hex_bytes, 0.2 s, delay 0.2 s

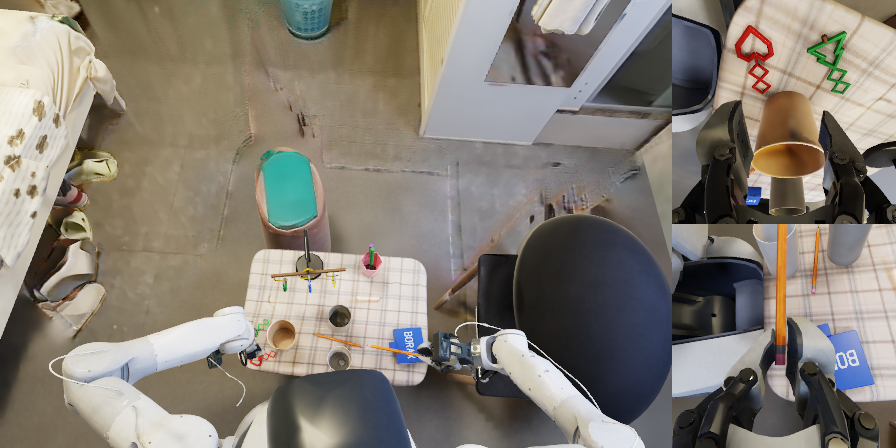R 254 1243 177, -87 48 4, 13 15 98, 7. L -225 1336 223, 6 100 3, -31 -1 95, 55. Camera 1433, 2 91 42, 100 -2 0

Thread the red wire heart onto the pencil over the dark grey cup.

7F97F78008087F9803FFF8297BA84C8098267ED8EF
